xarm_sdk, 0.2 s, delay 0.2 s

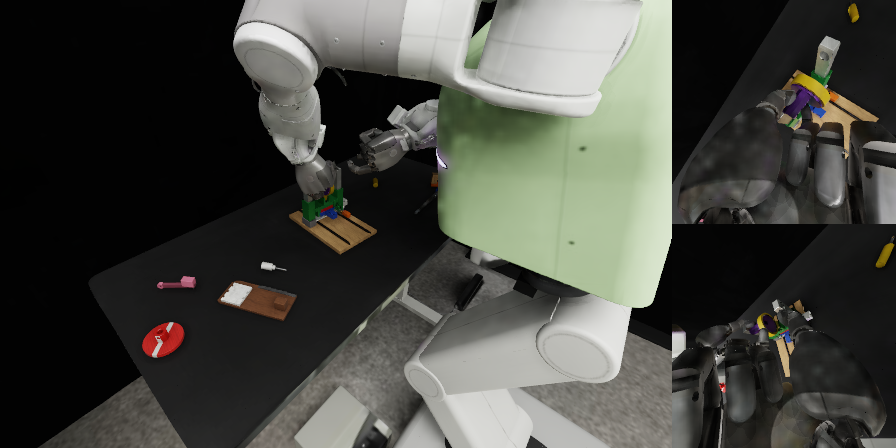R 421 -50 212, 95 -3 -32, -1 -100 8, 29, tips -46 -77 197, -44 -114 198, -24 -79 96, -4 -83 91, 16 -88 80. L 489 36 150, 40 -76 -51, -71 9 -70, 18, tips -42 81 194, -42 107 195, -25 76 99, -5 79 94, 14 82 85. Camera -67 610 564, 53 -62 -57, -76 -65 0
right.set_servo_cartesian([421.4, -50.4, 212.0, 166.3, -71.0, 12.3])
right.set_gripper_position(258)
right.move_thumb(-45.9, -77.3, 197.0)
right.move_index(-43.7, -113.6, 197.7)
right.move_middle(-23.9, -78.6, 96.1)
right.move_ring(-4.3, -82.7, 90.7)
right.move_little(16.3, -88.3, 79.6)
left.set_servo_cartesian([488.6, 35.7, 149.6, -125.9, -30.3, -132.0])
left.set_gripper_position(158)
left.move_thumb(-41.6, 80.9, 194.4)
left.move_index(-42.0, 107.2, 194.8)
left.move_middle(-24.8, 76.3, 99.4)
left.move_ring(-4.7, 78.7, 94.2)
left.move_little(14.1, 82.2, 84.5)

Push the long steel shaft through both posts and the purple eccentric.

right.set_servo_cartesian([421.1, -50.1, 212.0, 166.5, -70.9, 12.2])
right.set_gripper_position(270)
right.move_thumb(-45.5, -77.9, 196.8)
right.move_index(-43.5, -113.0, 197.5)
left.set_servo_cartesian([493.4, 35.9, 150.5, -125.9, -30.2, -131.9])
left.set_gripper_position(0)
left.move_thumb(-42.0, 80.1, 194.8)
left.move_index(-42.2, 107.8, 195.0)
left.move_ring(-4.8, 78.8, 94.1)
